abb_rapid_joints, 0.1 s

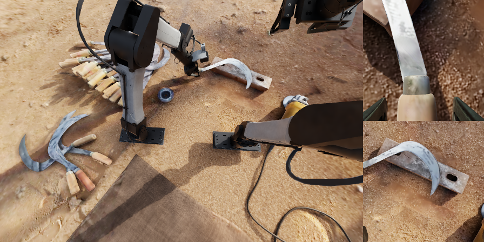R joints -13 78 99 -84 -5 -12, 277 -268 356, 46 -1 -89, 1 -100 1, 98. L joints -22 125 78 -24 30 53, 391 -29 42, 8 -57 -82, -99 -17 3, 60. Camera -82 6 601, 28 6 -96, 7 -100 -4
T_ROB_R: MoveAbsJ [-13.2,77.9,99.0,-84.3,-5.3,-12.3], vmax, fine, tool0;
T_ROB_R: g_MoveTo 98.2;
T_ROB_L: MoveAbsJ [-22.2,124.9,78.4,-24.2,30.1,52.5], vmax, fine, tool0;
T_ROB_L: g_MoveTo 60.2;

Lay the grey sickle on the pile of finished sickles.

T_ROB_L: MoveAbsJ [-22.2,125.2,77.4,-22.6,28.2,51.4], vmax, fine, tool0;
